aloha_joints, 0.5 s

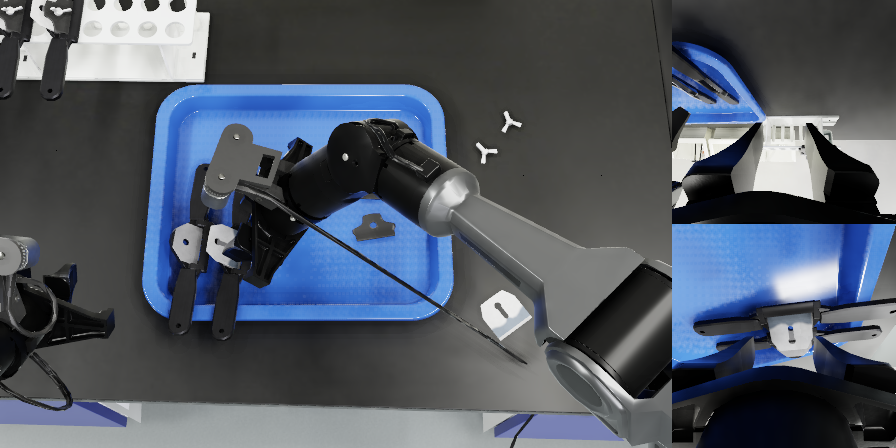R joints 44 120 -87 39 46 -53, 286 98 64, 0 58 -82, -96 23 16, 53. L joints -11 46 -22 7 31 -13, 217 280 117, 72 -8 -69, 10 100 -2, 38. Camera -3 0 846, 35 0 -94, 1 -100 0
[-0.196, 0.810, -0.387, 0.128, 0.541, -0.220, 0.45, 0.767, 2.091, -1.526, 0.680, 0.801, -0.917, 0.62]

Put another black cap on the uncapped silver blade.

[-0.196, 0.810, -0.387, 0.128, 0.541, -0.220, 0.45, 0.737, 2.039, -1.493, 0.405, 0.783, -0.368, 0.61]
